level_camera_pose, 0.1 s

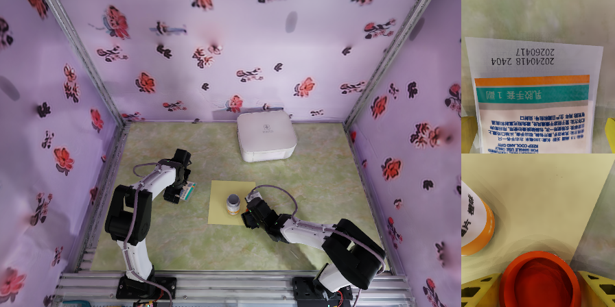R 93 967 355, -26 80 55, 91 0 42, 53. L -221 966 464, -13 97 20, 28 -16 95, 93. Camera 985, 0 83 55, 100 0 0
R523742339474580555591500542053 L445741366487597520528484595093

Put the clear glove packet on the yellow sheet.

R523742339474580555591500542066 L446743367489597522528482594093
